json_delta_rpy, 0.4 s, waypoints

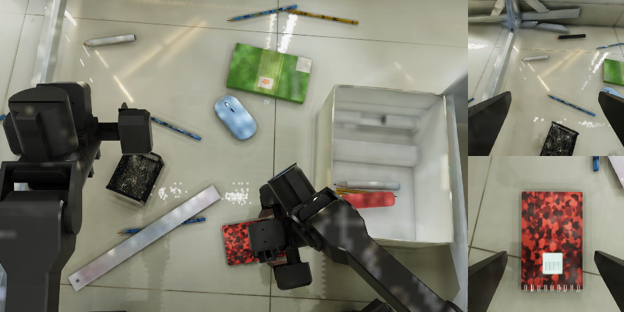R 171 -52 56, -5 35 -94, 99 15 1, 86. L 348 232 291, 76 1 -65, 1 -100 -1, 86. Camera 109 53 883, 27 -5 -96, -2 -100 5

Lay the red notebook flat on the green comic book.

{"right": {"position": {"x": 2.2, "y": 9.2, "z": -29.7}, "rotation": {"roll": -0.2, "pitch": 6.8, "yaw": -0.3}}, "left": {"position": {"x": 0.0, "y": 0.0, "z": 0.1}, "rotation": {"roll": 0.1, "pitch": -0.1, "yaw": 0.0}}}
